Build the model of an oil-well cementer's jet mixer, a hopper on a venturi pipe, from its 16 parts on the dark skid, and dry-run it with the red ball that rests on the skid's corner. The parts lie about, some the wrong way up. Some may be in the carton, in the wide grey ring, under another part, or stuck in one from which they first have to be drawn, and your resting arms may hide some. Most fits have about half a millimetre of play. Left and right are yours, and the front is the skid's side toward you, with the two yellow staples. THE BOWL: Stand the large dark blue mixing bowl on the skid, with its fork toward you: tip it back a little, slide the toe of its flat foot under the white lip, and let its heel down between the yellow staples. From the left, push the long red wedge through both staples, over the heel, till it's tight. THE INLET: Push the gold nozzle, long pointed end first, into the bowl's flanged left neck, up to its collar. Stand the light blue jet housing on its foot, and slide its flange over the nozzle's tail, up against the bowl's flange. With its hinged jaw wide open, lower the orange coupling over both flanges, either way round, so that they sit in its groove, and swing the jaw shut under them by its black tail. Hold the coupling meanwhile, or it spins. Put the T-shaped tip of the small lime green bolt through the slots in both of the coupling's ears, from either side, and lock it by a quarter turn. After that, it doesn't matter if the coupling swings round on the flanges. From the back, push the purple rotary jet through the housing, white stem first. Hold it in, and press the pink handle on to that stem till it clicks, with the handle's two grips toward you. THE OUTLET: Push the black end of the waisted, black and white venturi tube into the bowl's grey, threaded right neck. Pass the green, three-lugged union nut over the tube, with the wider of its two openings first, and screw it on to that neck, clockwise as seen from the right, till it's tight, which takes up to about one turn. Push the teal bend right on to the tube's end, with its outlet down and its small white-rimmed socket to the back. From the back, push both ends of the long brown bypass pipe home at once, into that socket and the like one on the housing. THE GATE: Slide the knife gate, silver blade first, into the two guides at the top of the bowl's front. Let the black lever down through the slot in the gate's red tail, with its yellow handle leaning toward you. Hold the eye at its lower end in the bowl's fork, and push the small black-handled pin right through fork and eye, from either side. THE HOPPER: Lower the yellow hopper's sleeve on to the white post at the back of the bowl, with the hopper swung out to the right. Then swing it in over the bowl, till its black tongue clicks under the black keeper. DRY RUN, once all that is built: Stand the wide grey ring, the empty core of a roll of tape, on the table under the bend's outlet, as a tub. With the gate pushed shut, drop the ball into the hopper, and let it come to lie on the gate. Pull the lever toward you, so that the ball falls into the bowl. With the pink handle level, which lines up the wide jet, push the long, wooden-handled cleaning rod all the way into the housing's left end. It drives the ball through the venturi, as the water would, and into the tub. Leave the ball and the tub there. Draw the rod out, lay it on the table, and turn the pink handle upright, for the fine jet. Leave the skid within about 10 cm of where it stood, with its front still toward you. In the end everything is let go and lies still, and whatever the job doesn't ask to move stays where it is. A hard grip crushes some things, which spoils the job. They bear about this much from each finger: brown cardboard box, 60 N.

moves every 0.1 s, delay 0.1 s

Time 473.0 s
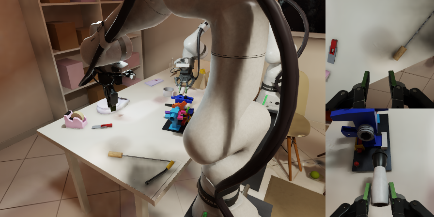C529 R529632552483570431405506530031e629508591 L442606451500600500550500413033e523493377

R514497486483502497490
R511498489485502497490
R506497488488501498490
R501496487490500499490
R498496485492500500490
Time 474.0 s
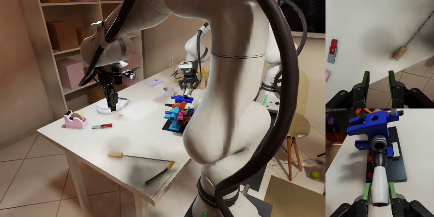C529 R535632545483558420407517532031e629510595 L442606451500600500550500413033e523493377

R496497496495500501490
R496497496496500501490
R496497497496499501490
R496497497496499501490
R496497497496499500490
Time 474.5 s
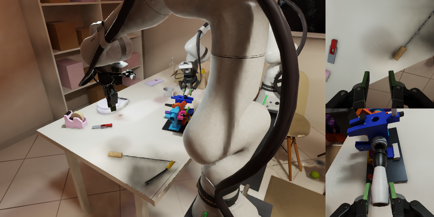C529 R535632545483557420407517532031e629510595 L442606451500600500550500413033e523493377

R496497499497500500490
R496498500
R497499501
hold
hold
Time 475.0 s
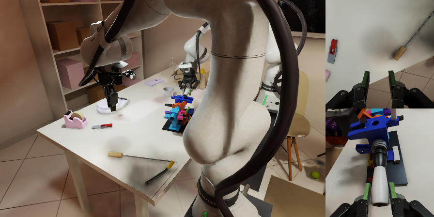C529 R534632544483554418407518531031e628511596 L442606451500600500550500413033e523493377

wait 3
R501502499501500501490
R501503498502500501490
R501504498
R501504498
R501504497
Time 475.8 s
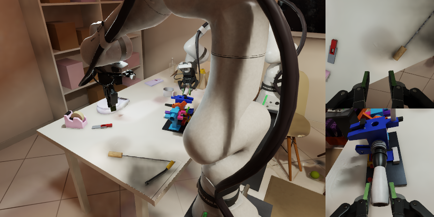C529 R533631544483554418406517531031e628511597 L442606451500600500550500413033e523493377

R500504495
R500504493
R500503492
R499503493
R499502494
R499501495
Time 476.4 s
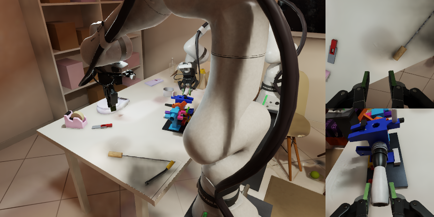C529 R533631543483554417406517530031e628511596 L442606451500600500550500413033e523493377

R499500494
R499500494
R499500494
R499500494
R499500494
R499500494
R500500494
R500499494
R500499498
R502499503
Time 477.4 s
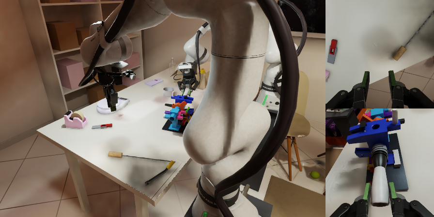C529 R533631540482555418406516531031e628511595 L442606451500600500550500413033e523493377

R502500503
R502500503
R502500503
R502500503
R502500503
R501500503
R501500503
R501500503
R501500503
R501500503
R501500503
R501501501498500500490
R500503500496500501490
R499504498495500502490
R499505496494500502490
R498506495492499503490
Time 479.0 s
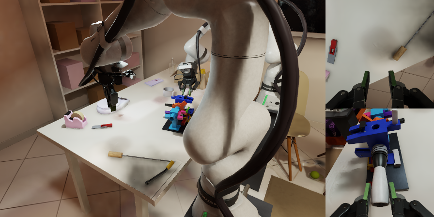C529 R533631540482555418407517532031e628511595 L442606451500600500550500413033e523493377

R497508493491499504490
R496506490492498504490
R496505487492498503490
R495503486493498503490
R495502486494497503490
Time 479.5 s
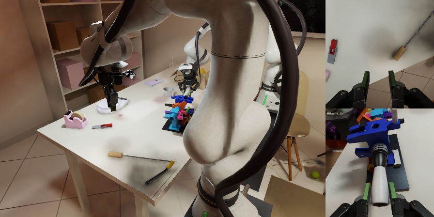C529 R533633540481552417407517532031e627512597 L442606451500600500550500413033e523493377

R495502486494497503490
R495502487494497502490
R495501487495497502490
R495501487495497502490
R496501488495498502490
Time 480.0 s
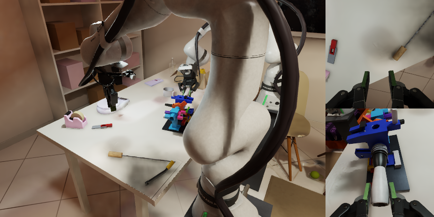C529 R533633540481550416407517532031e627513598 L442606451500600500550500413033e523493377

R496501489496498502490
R498500492497499501490
R500500500500500500490
hold
hold
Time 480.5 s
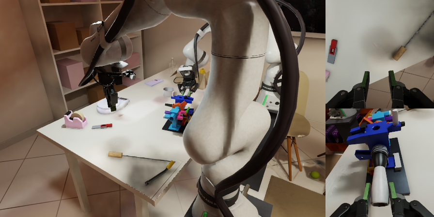C529 R532634539481547414406516530031e626516600 L442606451500600500550500413033e523493377

hold
R500500500500500500516
R500500500500500500516
R500500500500500500516
R499500501501500500509
R499501503
